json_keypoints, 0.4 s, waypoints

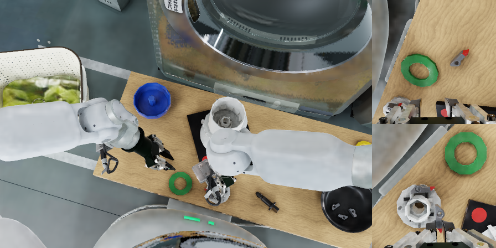R 323 -14 196, 0 0 -100, 70 71 0, 7. L 326 123 205, -1 -55 -83, 88 39 -27, 31. Camera 105 22 1264, 31 8 -95, 26 -97 0
{"right": {"points": [323.3, -14.6, 315.6, 313.5, -24.0, 195.6, 332.5, -4.5, 195.6]}, "left": {"points": [327.7, 189.2, 304.9, 349.1, 133.0, 197.9, 303.9, 113.0, 211.7]}}

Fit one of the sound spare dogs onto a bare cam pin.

{"right": {"points": [323.3, -14.6, 315.6, 316.0, -21.4, 195.6, 330.0, -7.1, 195.6]}, "left": {"points": [334.3, 168.9, 305.1, 359.3, 138.6, 188.8, 307.6, 131.2, 191.3]}}
